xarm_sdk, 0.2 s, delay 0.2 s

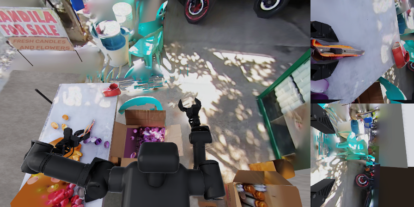R 591 -232 174, 96 14 -24, 15 -99 -1, 108. L 354 550 25, 68 -19 -71, -29 -96 -2, 48. Camera -39 3 1198, 49 1 -87, 2 -100 0
right.set_servo_cartesian([591.2, -232.3, 173.5, -178.2, -76.0, 6.6])
right.set_gripper_position(850)
left.set_servo_cartesian([354.0, 550.1, 25.1, -178.8, -44.7, -17.5])
left.set_gripper_position(382)

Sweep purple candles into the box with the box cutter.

left.set_servo_cartesian([314.9, 514.4, 23.4, -179.7, -44.3, -3.1])
left.set_gripper_position(26)
